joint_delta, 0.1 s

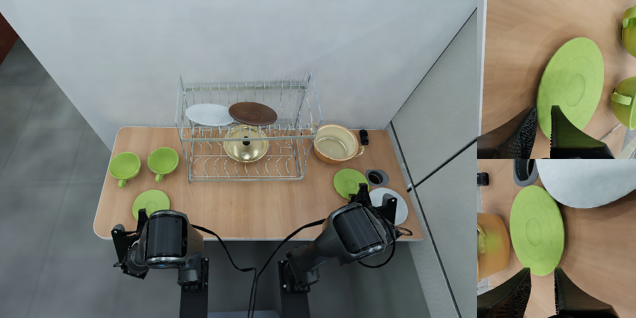R joints -74 92 -33 73 43 -42, 226 -362 55, 71 -4 -70, -70 -3 -71, 23. L joints 93 83 -11 -71 46 55, 143 306 26, 69 12 -71, 69 16 70, 16. Camera -141 29 936, 51 -1 -86, 1 -100 1

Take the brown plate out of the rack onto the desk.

R549426476396542482501 L500500500500500500499
